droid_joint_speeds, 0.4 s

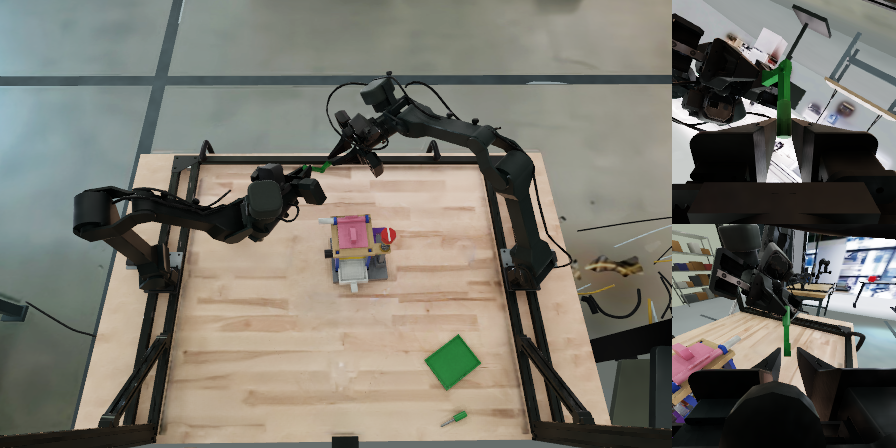R joints -45 129 101 -17 -69 -41, 257 24 194, -47 84 -25, 87 49 -1, 18. L joints 14 90 41 37 -45 -39, 215 90 213, 85 -50 -15, 37 78 -50, 12. Camera -302 28 1027, 42 -1 -91, 0 -100 1

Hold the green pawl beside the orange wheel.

[-0.04, -0.02, 0.01, -0.10, -0.03, -0.08, 0.78, 0.00, 0.00, 0.00, 0.00, 0.00, 0.00, 1.00]
